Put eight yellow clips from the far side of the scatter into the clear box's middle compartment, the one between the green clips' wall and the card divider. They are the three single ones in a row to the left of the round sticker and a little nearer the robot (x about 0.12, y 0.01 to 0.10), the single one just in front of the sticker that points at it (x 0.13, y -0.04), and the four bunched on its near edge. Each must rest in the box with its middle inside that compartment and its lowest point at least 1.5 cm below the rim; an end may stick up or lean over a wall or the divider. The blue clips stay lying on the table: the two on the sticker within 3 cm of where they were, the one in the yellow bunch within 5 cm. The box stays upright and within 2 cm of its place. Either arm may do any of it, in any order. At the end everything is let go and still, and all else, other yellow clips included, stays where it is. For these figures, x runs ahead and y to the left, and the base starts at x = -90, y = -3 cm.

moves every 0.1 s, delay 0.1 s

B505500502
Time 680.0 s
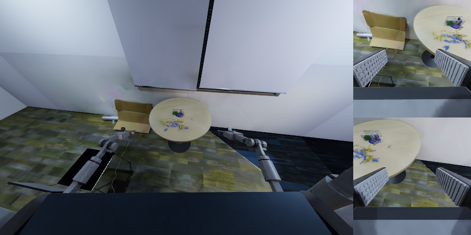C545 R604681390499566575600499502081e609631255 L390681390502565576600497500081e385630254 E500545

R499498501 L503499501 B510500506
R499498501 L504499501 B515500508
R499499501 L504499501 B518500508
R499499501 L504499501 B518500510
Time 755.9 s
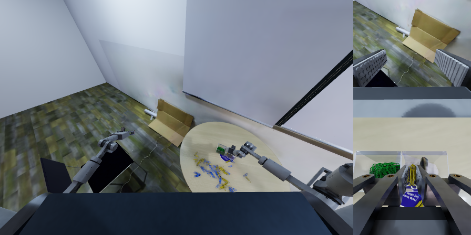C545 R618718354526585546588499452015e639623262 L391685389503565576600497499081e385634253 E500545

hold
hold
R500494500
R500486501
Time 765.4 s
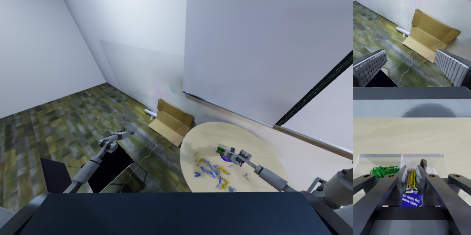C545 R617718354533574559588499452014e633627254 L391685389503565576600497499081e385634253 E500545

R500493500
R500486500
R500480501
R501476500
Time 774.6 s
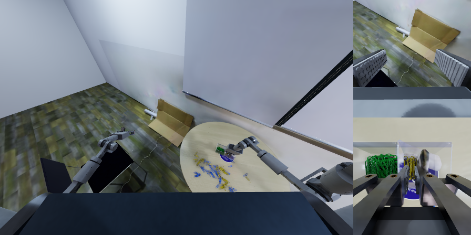C545 R616720352517594530588499453010e635624265 L391685389503565576600497499081e385634253 E500545

R500482500
R500470501
R500461502
R498464498500500501500
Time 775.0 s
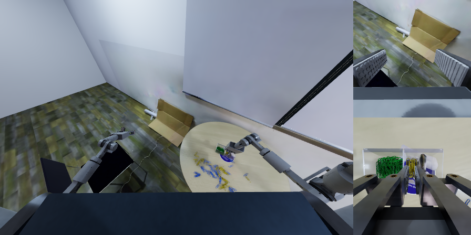C545 R615708352517594530588499453010e638623265 L391685389503565576600497499081e385634253 E500545

R496469493499500501500
R493483486497500502536
R490495482496500502536
R491499482496500502527
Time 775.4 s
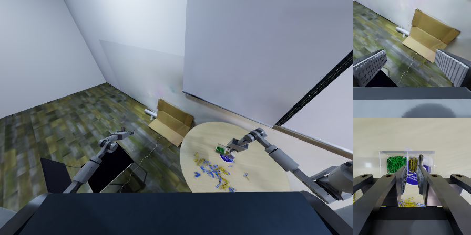C545 R612700347515595526588499453037e641621265 L391685389503565576600497499081e385634253 E500545

R490500483497500502509
R494501489
R497501496
hold
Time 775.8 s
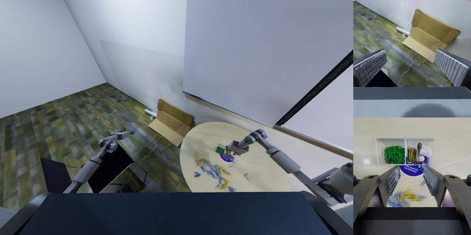C545 R610700343513596524588500453044e642621264 L391685389503565576600497499081e385634253 E500545

hold
hold
hold
hold
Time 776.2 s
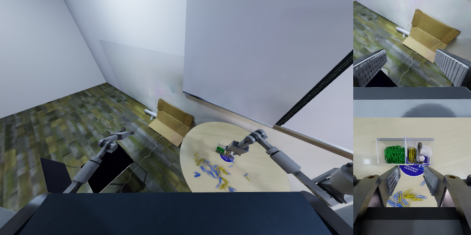C545 R610700343513596524588500453044e641621264 L391685389503565576600497499081e385634253 E500545

hold
hold
hold
hold
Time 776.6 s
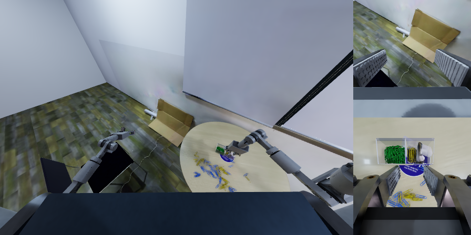C545 R610700342513596524588500453044e641621264 L391685389503565576600497499081e385634253 E500545

hold
hold
hold
hold
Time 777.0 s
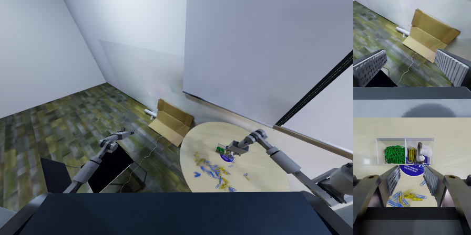C545 R610700342513596524588500453044e641621264 L391685389503565576600497499081e385634253 E500545

done
